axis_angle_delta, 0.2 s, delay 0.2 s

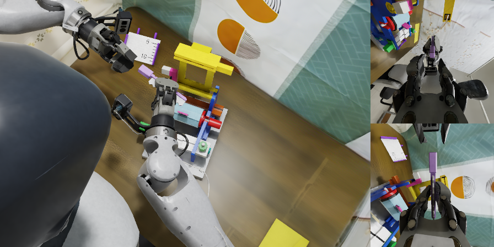R 428 69 262, 83 53 -17, 31 -19 93, 10. L 418 169 285, -3 -98 -20, 30 -20 93, 30. Camera 113 -203 1105, 28 19 -94, 55 -83 0

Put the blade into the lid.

right gripper: 0.0
left position: 0.2 -0.4 0.0; rotation: -0.67 0.05 0.74 1.4; gripper: 3.1
